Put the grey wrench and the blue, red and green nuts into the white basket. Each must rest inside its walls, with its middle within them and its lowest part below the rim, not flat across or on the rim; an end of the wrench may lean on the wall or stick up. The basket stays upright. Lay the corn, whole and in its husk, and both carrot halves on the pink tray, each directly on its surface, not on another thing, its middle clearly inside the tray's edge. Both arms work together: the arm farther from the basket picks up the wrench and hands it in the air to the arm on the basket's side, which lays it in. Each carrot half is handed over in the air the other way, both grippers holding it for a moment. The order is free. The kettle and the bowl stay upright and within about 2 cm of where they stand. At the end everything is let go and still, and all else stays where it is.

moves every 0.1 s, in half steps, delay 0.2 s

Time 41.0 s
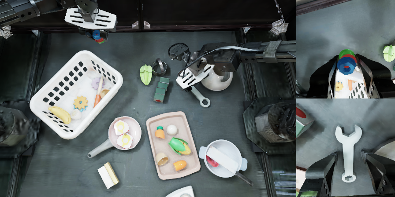C572 R539675320501600500579499562045 L452643347502599514600499495033

R495506496 L427512384499430502490
R495506496 L427532385497430501490
R498506495500498500460 L432560398499430504490
R495504496502498501460 L438580411498432506490
R496506494500500500469 L459596441499448504490
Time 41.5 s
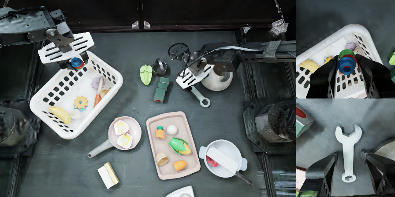C572 R540675321501600500578499562031 L437647322493599511585500553033

R497504492500500500479 L475604465499464502490
R497502492499500502479 L492590486500482500490
R497504492500500500479 L498578493500496500490
R496504494 L499558497
R498504495 L497546497
